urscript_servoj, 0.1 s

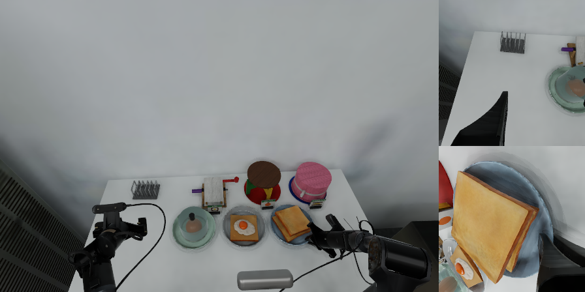R joints -21 95 -28 73 27 -36, 277 -299 18, 39 32 -86, -68 -54 -51, 6. L joints 26 53 -48 -24 48 32, 265 352 262, 70 4 -71, 5 -100 -1, 96. Camera -101 59 959, 70 -2 -71, -5 -100 -2
servoj([-0.3696, 1.6574, -0.4852, 1.2770, 0.4784, -0.6264]) # right
rq_move(241) # right
servoj([0.4595, 0.9257, -0.8362, -0.4162, 0.8337, 0.5545]) # left
rq_move(9) # left

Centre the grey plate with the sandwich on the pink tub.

servoj([-0.3711, 1.6486, -0.4873, 1.2600, 0.4836, -0.6083]) # right
rq_move(255) # right
rq_move(10) # left
